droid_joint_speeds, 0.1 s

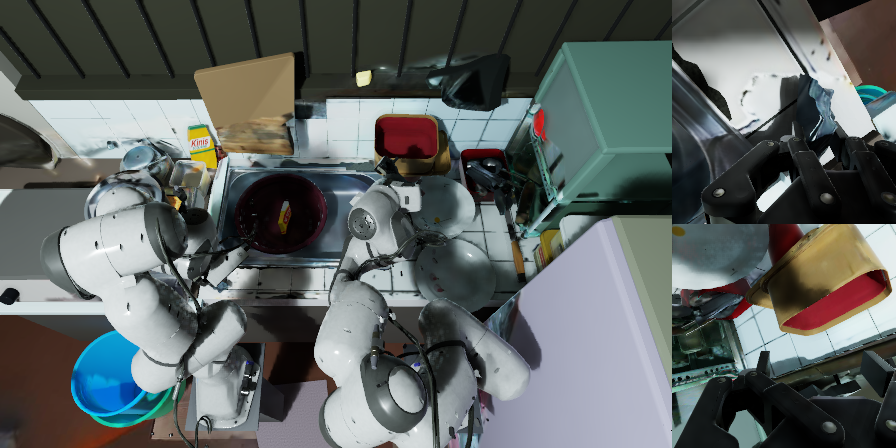R joints -43 -59 76 -161 23 173 69, 488 -205 419, 77 -41 -49, 60 72 34, 87. L joints 36 3 -17 -168 32 163 -68, 276 388 118, -14 10 -99, -80 58 17, 31. Camera -194 -25 1369, 48 2 -88, 1 -100 -1

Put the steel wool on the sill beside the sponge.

[0.00, 0.00, 0.00, 0.00, 0.00, 0.00, 0.00, 0.02, -0.21, -0.58, -0.24, -0.09, -1.20, -0.39, 0.75, 1.00]
